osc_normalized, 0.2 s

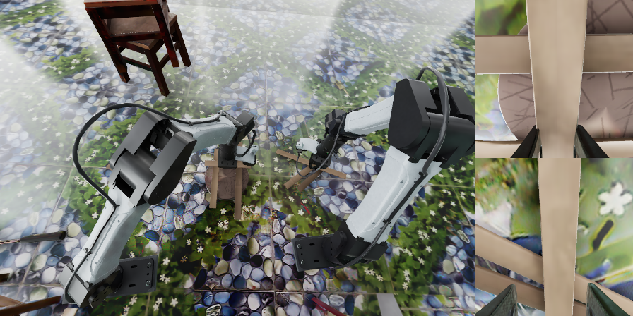R 313 -383 44, -4 0 -100, 87 -49 -4, 49. L 328 -27 66, -1 2 -100, -99 13 2, 24. Camera 55 0 724, 40 -9 -91, -11 -99 5

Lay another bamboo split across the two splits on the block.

[-0.004, -0.002, -0.043, -0.007, 0.004, -0.001, -0.01, 0.001, 0.003, -0.023, 0.000, 0.000, 0.000, 1.00]
